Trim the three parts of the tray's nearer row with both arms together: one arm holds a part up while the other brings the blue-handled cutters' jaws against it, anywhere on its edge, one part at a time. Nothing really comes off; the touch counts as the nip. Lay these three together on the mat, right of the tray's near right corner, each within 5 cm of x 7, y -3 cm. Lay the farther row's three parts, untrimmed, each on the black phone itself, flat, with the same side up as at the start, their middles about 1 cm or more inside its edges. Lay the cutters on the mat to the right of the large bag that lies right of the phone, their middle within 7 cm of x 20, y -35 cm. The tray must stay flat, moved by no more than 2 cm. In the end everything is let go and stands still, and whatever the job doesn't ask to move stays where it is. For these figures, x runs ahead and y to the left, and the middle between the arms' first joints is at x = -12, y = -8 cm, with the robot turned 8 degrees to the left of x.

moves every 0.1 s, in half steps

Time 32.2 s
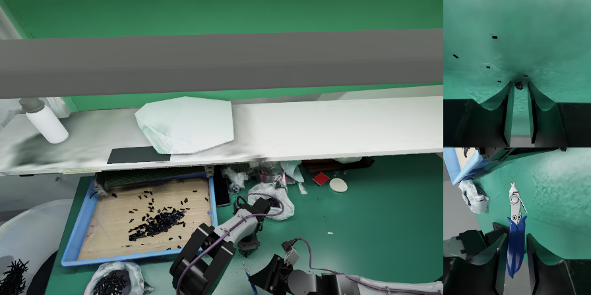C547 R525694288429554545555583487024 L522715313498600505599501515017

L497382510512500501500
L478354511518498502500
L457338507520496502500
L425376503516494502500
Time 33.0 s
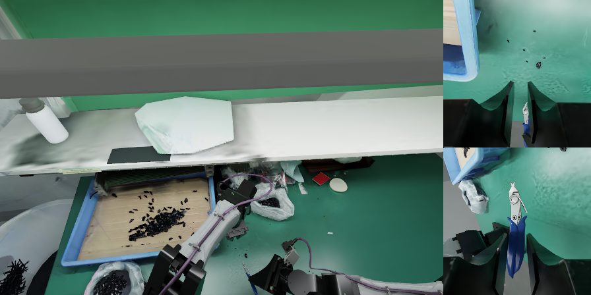C547 R525694288429554545555583487024 L509693319497599517597499524017

L416480496506502499500
L403480498506502497500
L425478503509502495500
L433478506511504493506
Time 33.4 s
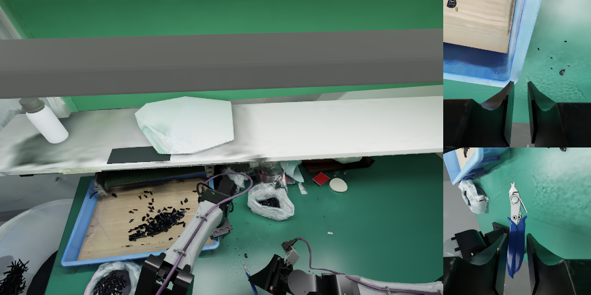C547 R525694288429554545555583487024 L495693319495599516596501529017

L431482506511506491506
L418482508513502492500
L437480508513502492500
L442480509513506490500
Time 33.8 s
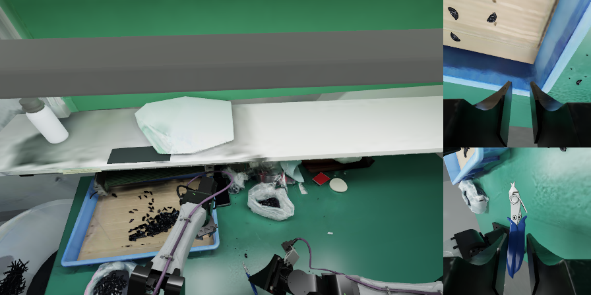C547 R525694288429554545555583487023 L483693321494598518594500533022

L440482511513506490500
L424484511513504490500
L442482509513506490500
L447482508515508490500
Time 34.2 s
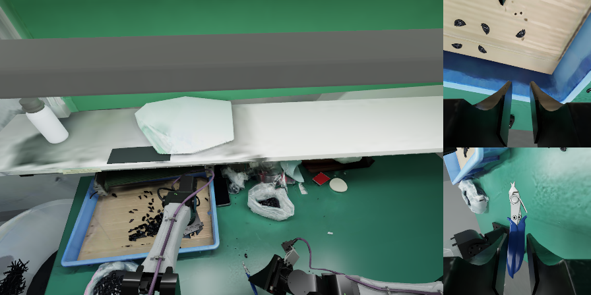C547 R525694288429554545555583487023 L471693322495598518593498537022

L442484509517508490500
L428484511517504490500
L442482511517504492500
L459502503505508491505
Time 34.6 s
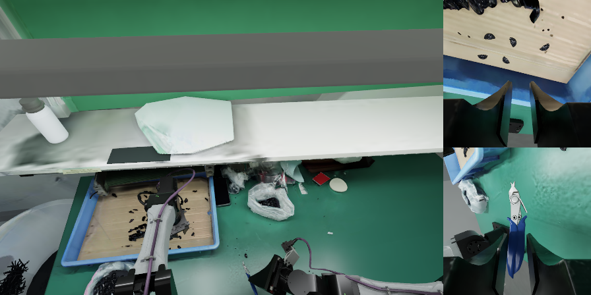C547 R525694288429554545555583487023 L460693323496598521591495541023

L468522498493510491505
L479544489479510489500
L488550484473508489500
L500538486477508489500
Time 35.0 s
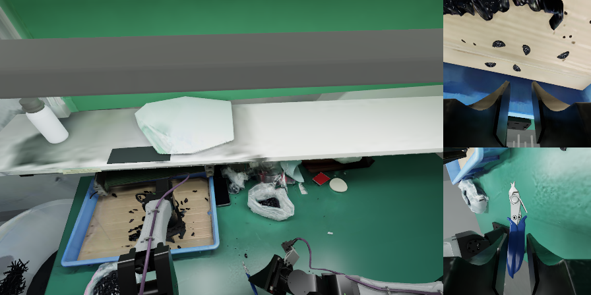C547 R525694288429554545555583487023 L457702321499600507592498539026

L503512494491506493500
L503504494493504493500
L503504492491504493500
L503510488489504493500
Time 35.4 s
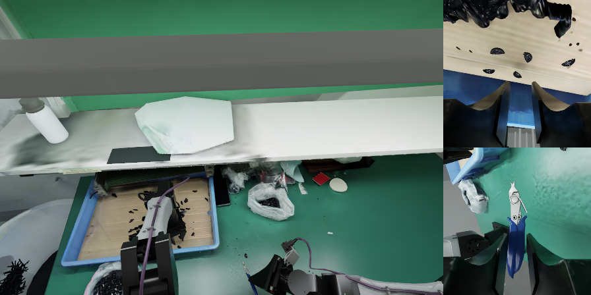C547 R525694288429554545555583487023 L457706321500600502592500539026

L504510484487504492500
L504504484489504495500
L502502484489504495500
L502502484489504495500
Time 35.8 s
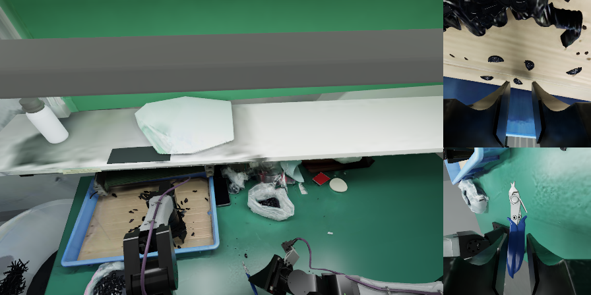C547 R525694288429554545555583487023 L457710320501600495592501539026

L502500482489504495500
L502496484491504495500
L502490486495502495500
L501486488497502496500
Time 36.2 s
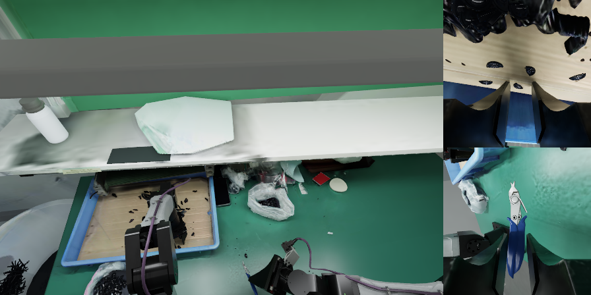C547 R525694288429554545555583487023 L457712319502600492592502539026

L501484488497502496500
L501484488497502496500
L501484488497502496500
L501486488497504496500
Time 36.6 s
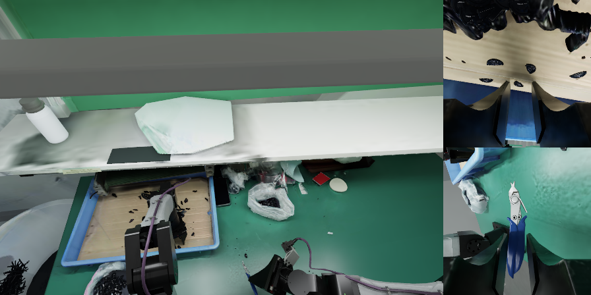C547 R525694288429554545555583487023 L457711319502600491592502539026

L501488490
L501490494
L500492498
L500494502
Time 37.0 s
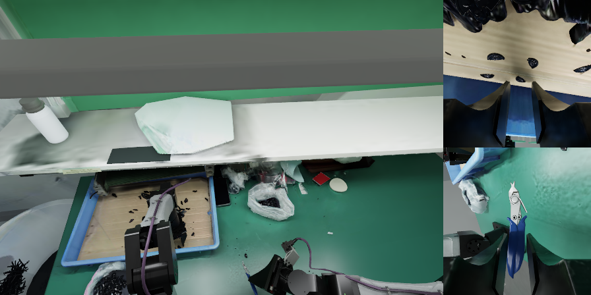C547 R525694288429554545555583487023 L457710317502599489593502537027

L502494504
L502494504
L502494504
L502496504
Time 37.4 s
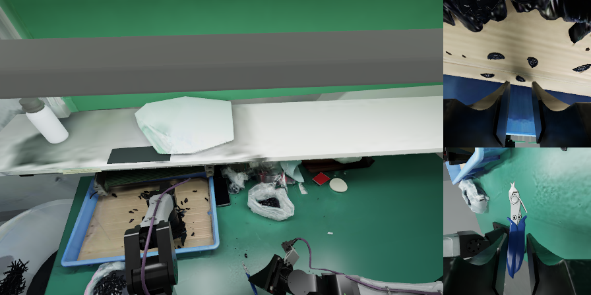C547 R525694288429554545555583487023 L457710317503599489593501537027

L502496502
L500498502
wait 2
L500506498
L500508496
L501510494
L501510494
L501514494
L501518494
L501522494
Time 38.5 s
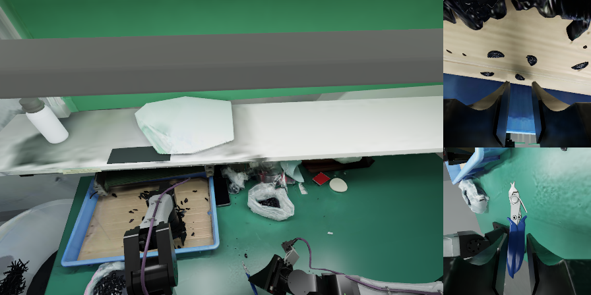C547 R525694288429554545555583487023 L457710317503599490593501537027

L498526496
L498524498
L498522500
L500520498
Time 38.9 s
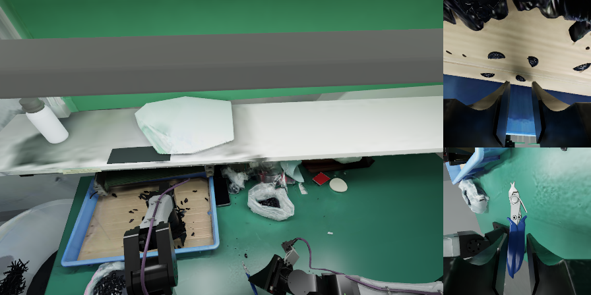C547 R525694288429554545555583487023 L457710317503599490593501537027

L500520498
L500520498
L500520498
L500516498
L500512500
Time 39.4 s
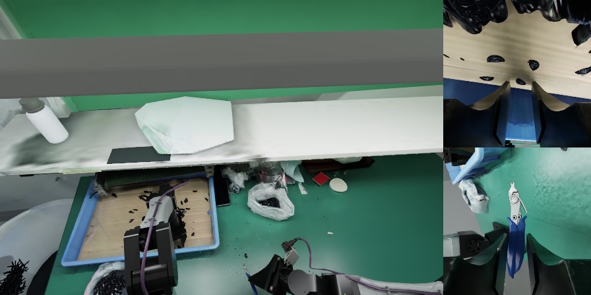C547 R525694288429554545555583487023 L457712317503600491593501537027

L500508500
L500506500
L500506498
L500506498
L500506498
L500506498
L500506498
L500506498
L500504498
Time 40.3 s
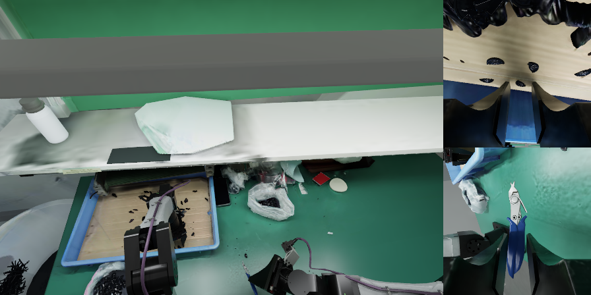C547 R525694288429554545555583487023 L457712317503600491593501537027

L500504498498500500479
L500504498498500500479
L498504498498500502488
L494504497
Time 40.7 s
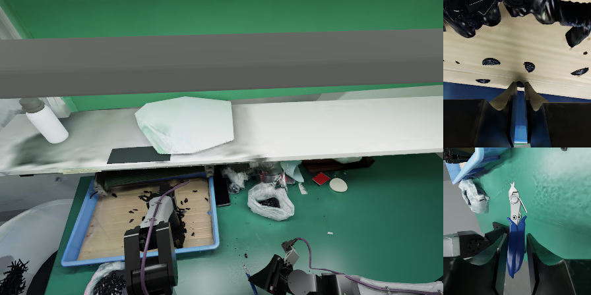C547 R525694288429554545555583487023 L458712317505600492593498537009

L494504497
L494504497
L493476507512500503500
L494448517526500505500
L492444519528500505500
L490418529539500507500
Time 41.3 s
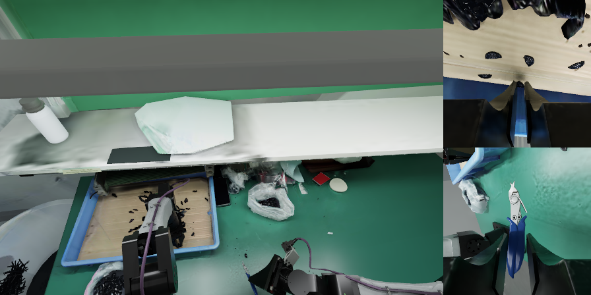C547 R525694288429554545555583487023 L458710318504600496593498537009

L492404535545500508500
L494416532540500505500
L511416529540500505500
L524416531540502503500
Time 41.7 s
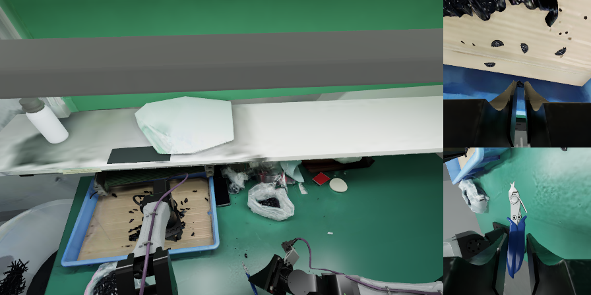C547 R525694288429554545555583487023 L457699321501599514593494536009

L553428525530504504500
L579444516518506502500
L594462507504504500500
L562468508
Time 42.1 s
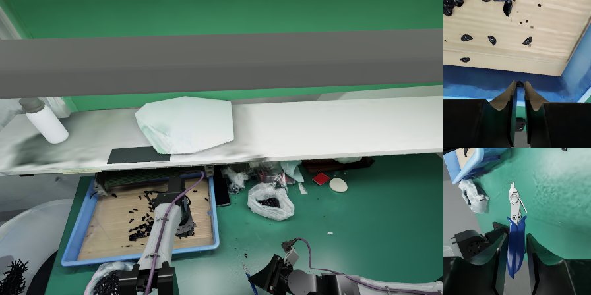C547 R525694288429554545555583487023 L467695323502598520596492528009

L556468503500494504500
L563472498498494504500
L579476494493496505500
L559478495495496505500
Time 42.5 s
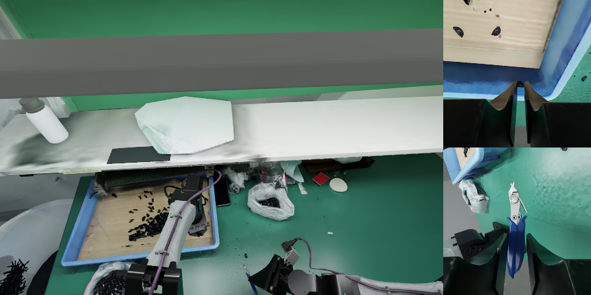C547 R525694288429554545555583487023 L481694323504599516597492524009

L555478495493494505500
L559478495493492507500
L575478493493496507500
L557478493495496505500
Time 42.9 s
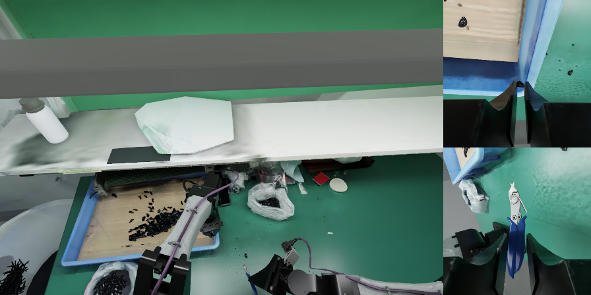C547 R525694288429554545555583487023 L492694322503599511598495521009

R499498508 L556478491493494505500
R496496516 L560480491493494505500
R495494522 L576482491491496507500
R493490511 L560482489493498505500
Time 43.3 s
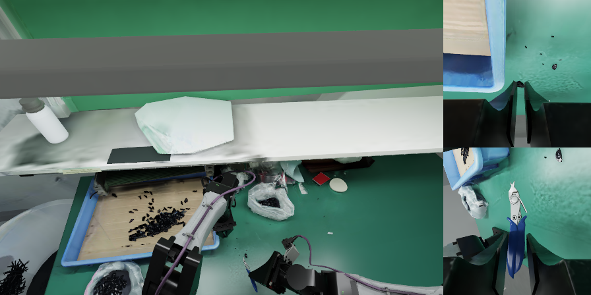C547 R525694291431555547555582486023 L503695322502600506598497518009

R489488507500494504490 L550484490493494505500
R489486505500492504490 L544486489495494505500
R489488509500494504490 L547488492495494505500
R489488507502494504490 L546490487496498503500
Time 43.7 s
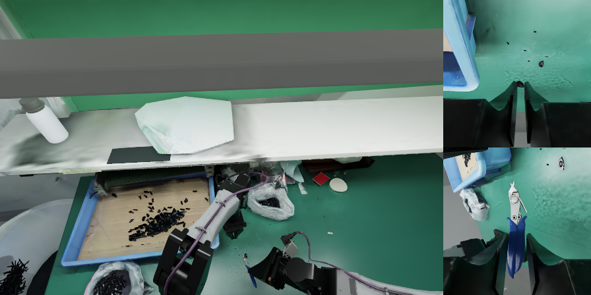C547 R525694294431555547555582485023 L510696321501600503599499517009

R490488503502494504490 L535488490496496503500
R490488501502494504490 L527484493498494504500
R492488501 L521482494498494504500
R491488505 L515480494
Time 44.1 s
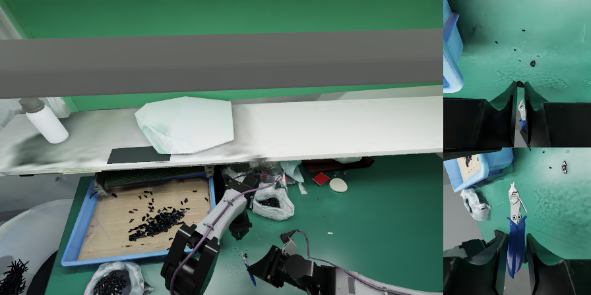C547 R524693295430555546555582486023 L514698321500600501599500517009

R491488509 L507478493
R491488511 L503478494
R489486511 L503478494
R489486509500496504490 L503478494
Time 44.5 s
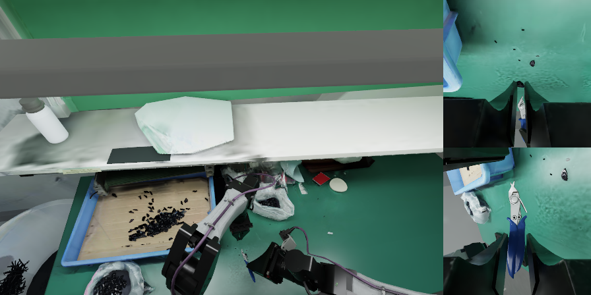C547 R524693297431555547556582486023 L514697320499600500599501517009

R490486503500496504490 L505478495
R492488497502494504490 L503480494
R493490495502494504490 L500486496
R495492495 L498492498
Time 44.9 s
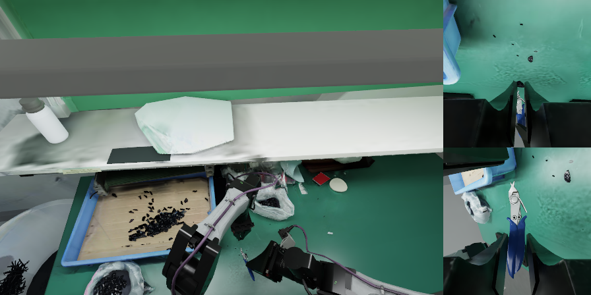C547 R524692298430555546556582486023 L515696320499600500598501519009

R494492497 L498494500
R494492497 L500494500
R496494498 L500496502
R498496498 L500496502
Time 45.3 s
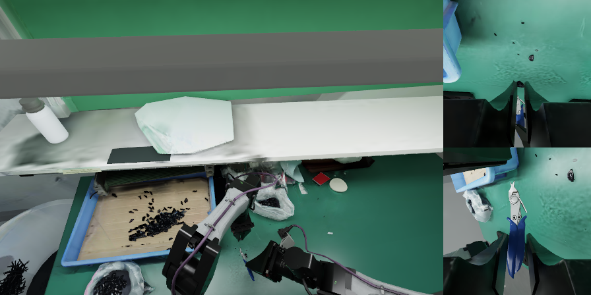C547 R523692298429554545555583487023 L515695319498600499598502519009

R498496500 L500496502
L500496502
L500496502
L500496502
L500496502
L500496502
L500496502
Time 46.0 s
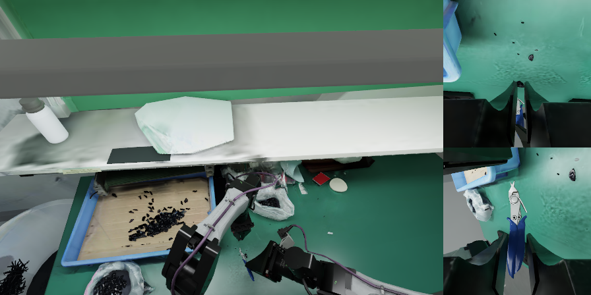C547 R523692297429554545555583487023 L515695319499600499598502519009

hold
hold
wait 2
R503498504
R507496511
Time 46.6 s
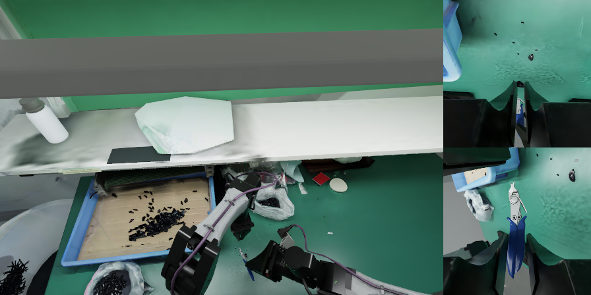C547 R523691298429554545555583487023 L515695319499600500598501519009

R507498509
R507498507
R507500505
R506502503
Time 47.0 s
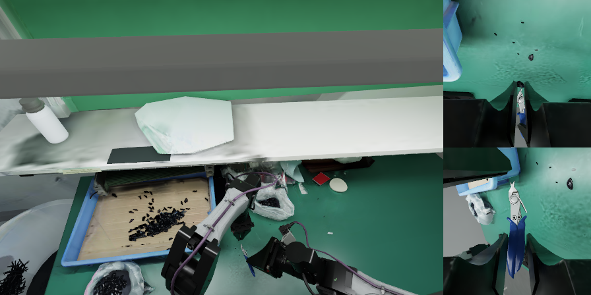C547 R524691301429554546554583486023 L515695319499600500598501519009

R504504498
R503506492496496498490
R503506492
R503506494
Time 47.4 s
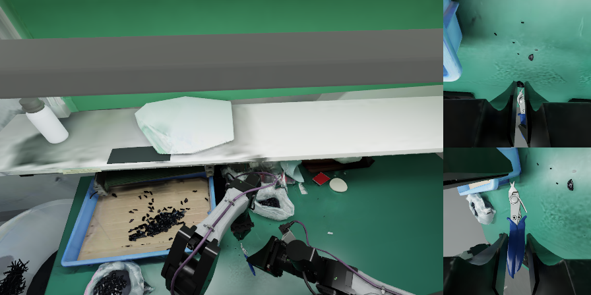C547 R524691301429553546554583487023 L515695319499600500598501519009

R503506494
R503506494
R504508497
R504508497
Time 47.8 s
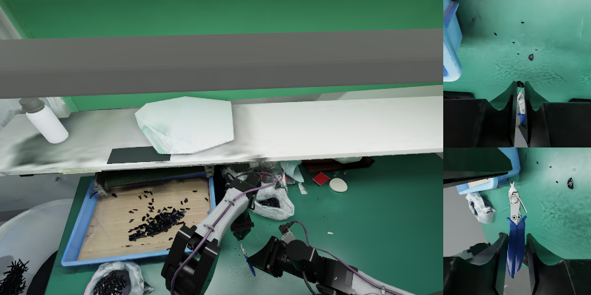C547 R524691300429554545554583486023 L515695319499600500598501519009

R502506496
R502504498
hold
hold
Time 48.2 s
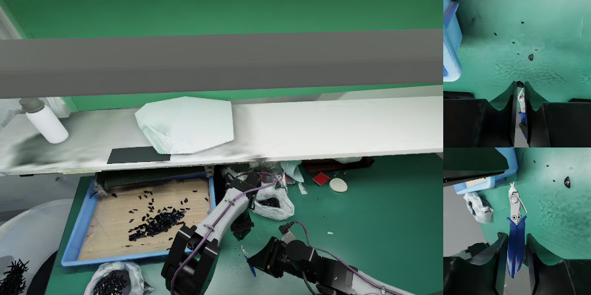C547 R525691300429555544555582486023 L515695320499600500598501519009

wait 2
R497490510
R494482519
R494482519
R494488513
R496502503
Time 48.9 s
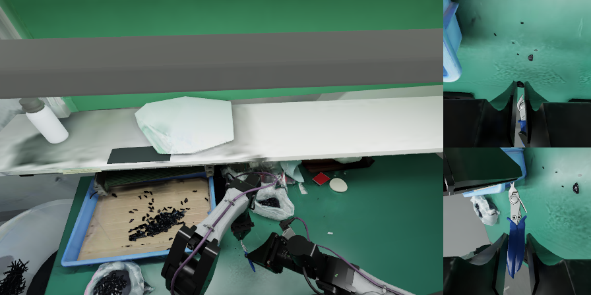C547 R524688303429553546553583486023 L515695320499600500598501519009

R496504503
R497502508
R495500511
R494496513
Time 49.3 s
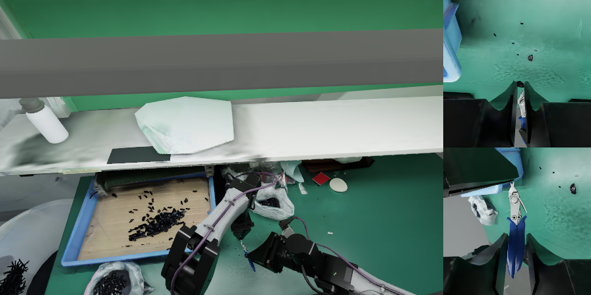C547 R524689303429555545555582485023 L515695320499600500598501519009

R492494513
R493492511
R493492509
R493492507
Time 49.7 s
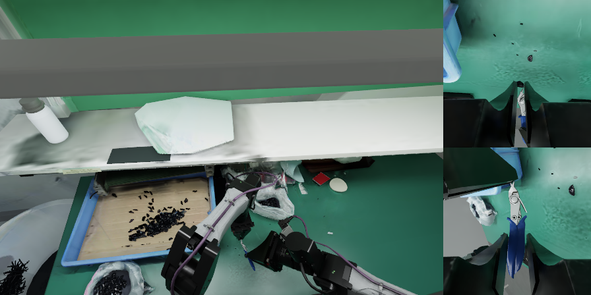C547 R524689304430556544555582485023 L515695320499600501598501519009

R493492507
R493492507
R493492505
R495492505
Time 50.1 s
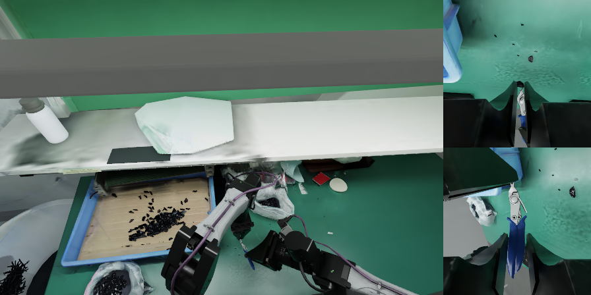C547 R524689304429555544555582486023 L515695320498600501598501519009

R496492503
R498492504
R498494504
hold
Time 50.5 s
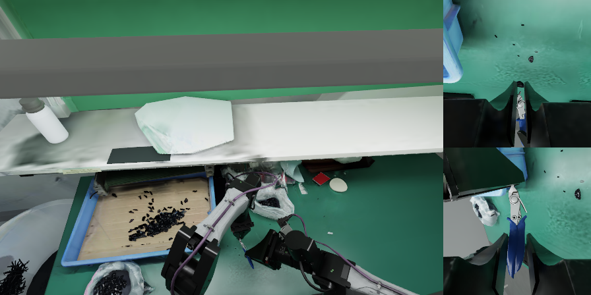C547 R523688305428554545554583487023 L515695320498600501598502519009

R502504498
hold
R502504498
R502506498
R502504498
R502504498
R502504498
R502504498
R502506498
R502506498
R502504498
R502504498
R502504498
R502504498
R503504492
R506506487
R506506485
R508508483
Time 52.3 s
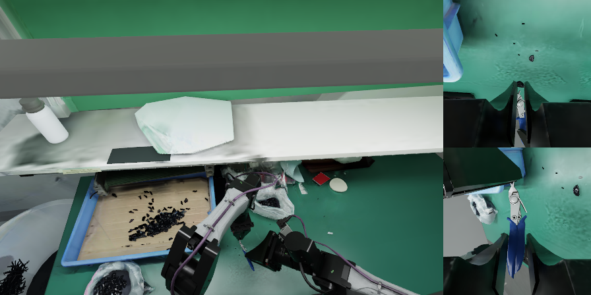C547 R523688303428555543555582487023 L515695320498600500598502519009

R510510485
R509514489
R509518493
R510522497498506496490
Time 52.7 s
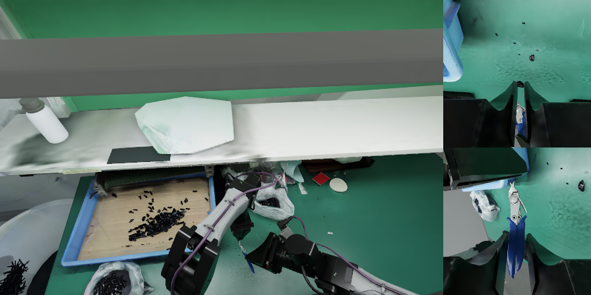C547 R523687302427553543554583488023 L515695320498600500598502519009

R512522499498506496490
R512522499498506496490
R512522499497504496490
R510520499
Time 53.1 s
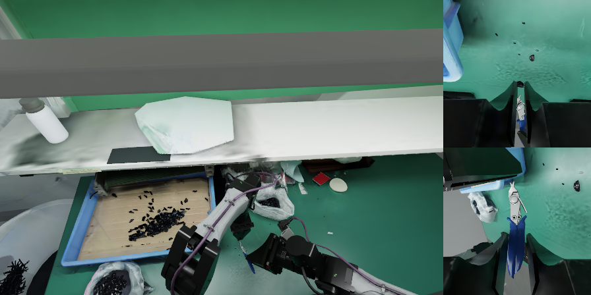C547 R524688302428554544555583487023 L515695320498600500598502519009

R506514499
R504506500
hold
hold
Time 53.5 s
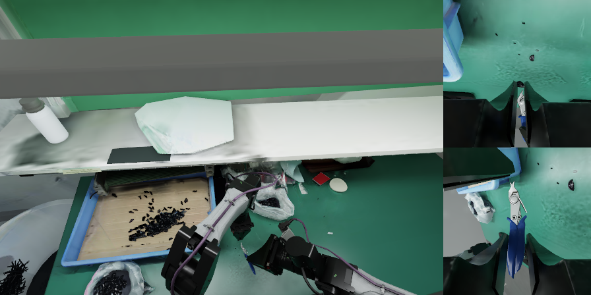C547 R524690301429555544555582486023 L515695320498600500598502519009

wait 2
R498502504
R495502507
R495502511
R494500513
R490496513
R489492511503496504490
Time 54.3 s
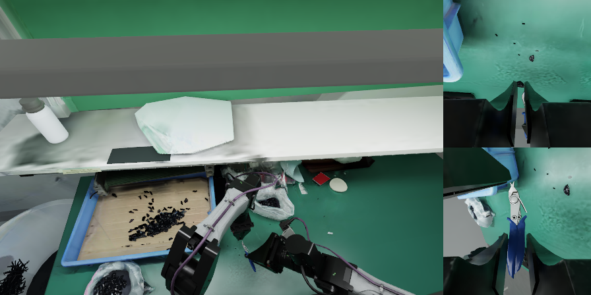C547 R525691304431556546556581484023 L515695320498600500598502519009

R487490510503494504490
R485488510505494505490
R485488506505492505490
R484486502505492507490
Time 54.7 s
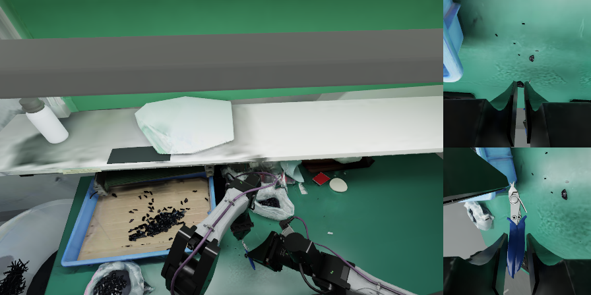C547 R525691305432557546556581483023 L515695320498600500598502519009

R486484500505492507490
R486484500505492507490
R486486498503492504490
R486488498503492504490
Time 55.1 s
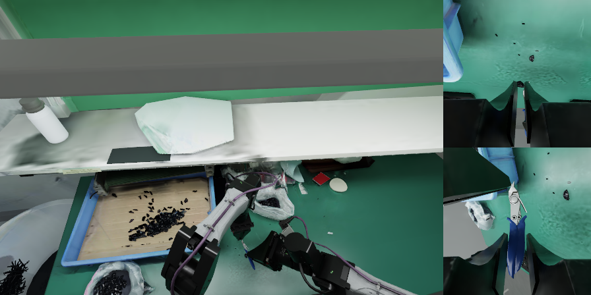C547 R525691305431556546556581484023 L515695320498600500598502519009

R488486501503492504490
R490486501503494504490
R492486501503496504490
R494488501
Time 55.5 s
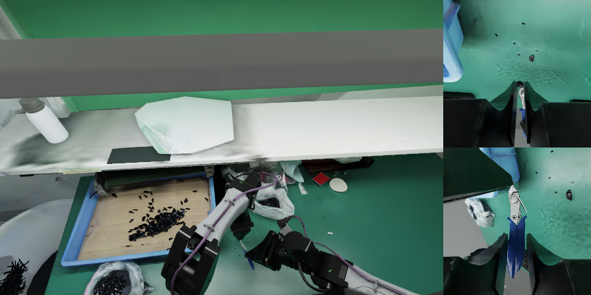C547 R524691305430556544556582486023 L515695320498600500598502519009

R496492502
R498494502
R498494502
R498494502
R498494502
R498494502
R498494502
R498494502
R500494502
R500494502
R500494502
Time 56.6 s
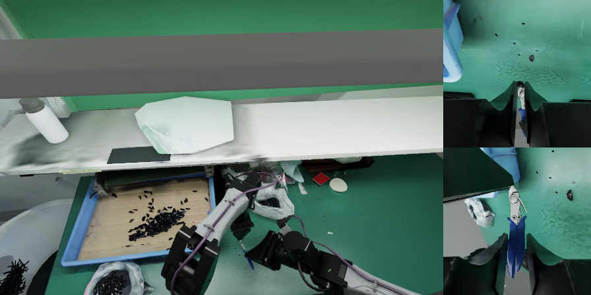C547 R524691305430556544556582486023 L515695320498600500598502519009

R500494500
R500496502
R500496502
R500496502
R502502480
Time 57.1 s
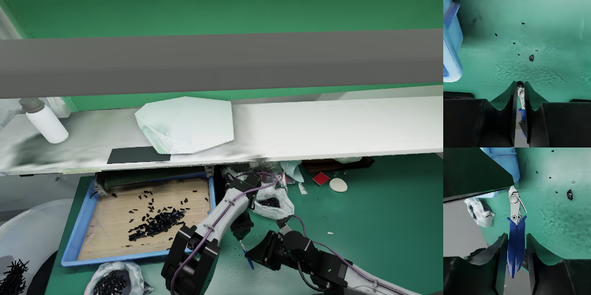C547 R524691305430556544556582486023 L515695320498600500598502519009

R507506461
R513512445
R516520437 L497502508
R515526439 L491532511512500503500
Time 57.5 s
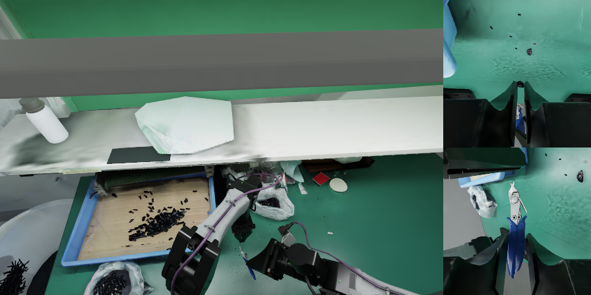C547 R522686296425550543552585492023 L516695318500600498598500518009

R524548453493508495490 L485558492512502503500
R536578470490514483490 L481570475508504503500
R537582490491516477490 L488558482510504499500
R536576504493516477490 L500542496512504497500
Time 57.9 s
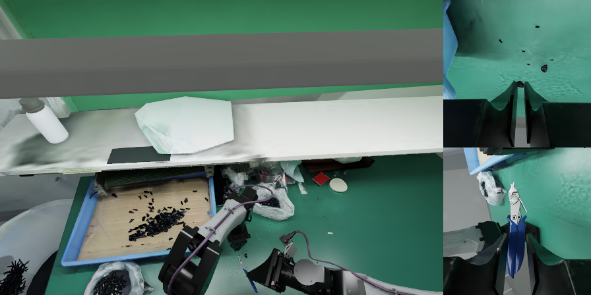C547 R522685289422546541547588492023 L512707314497600499598503518008

R533570512494516479490 L504534500512504497500
R531568508496512479490 L504528498510504497500
R530568506496510479490 L500522496508504497500
R528568503496508479490 L500510498506504499500
